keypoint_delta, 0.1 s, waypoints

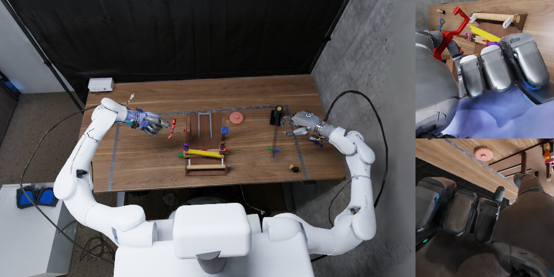R 359 1030 621, -39 91 14, 24 25 -94, 21, tips -59 -151 235, -56 -177 235, -27 -148 136, -6 -149 133, 15 -156 127. L -157 996 602, 86 17 -47, 1 94 35, 8, tips -49 163 224, -50 180 226, -23 156 128, -5 159 123, 14 165 116. Camera 1304, 0 87 48, 100 0 0

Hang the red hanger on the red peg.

R500500500499499504501501496t500500500i500501500m500500500 L502514495505485503506499512t500500500i500500500r500500500
